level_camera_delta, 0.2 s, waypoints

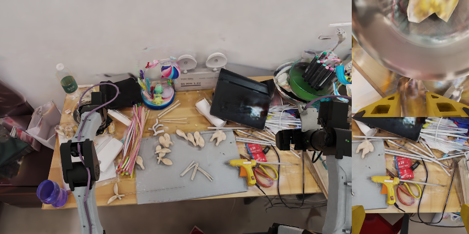R 386 753 353, -2 89 46, 100 -1 6, 94. L -351 1045 546, -28 93 23, 65 1 76, 23. Camera 1061, 0 87 50, 100 0 0

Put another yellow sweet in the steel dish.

R500500500 L500451497506516503495
